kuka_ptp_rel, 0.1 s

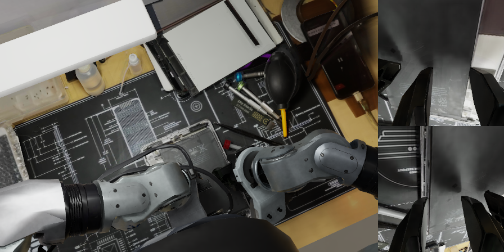R joints -26 -50 32 -28 -67 -44 58, 195 -87 31, 26 30 -92, -12 95 28, 30. L joints -94 33 -106 -20 15 15 -53, 193 -17 28, 6 -17 -98, -5 98 -17, 33. Camera 108 9 700, 26 -10 -96, -36 -93 0

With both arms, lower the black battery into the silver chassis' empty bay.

R: PTP_REL {A1 0.16, A2 0.04, A3 -0.05, A4 -0.14, A5 -0.04, A6 0.19, A7 0.13}
R: GRIP(28.8)
L: PTP_REL {A1 -0.02, A2 0.03, A3 -0.05, A4 0.00, A5 0.04, A6 -0.13, A7 0.03}
L: GRIP(30.4)
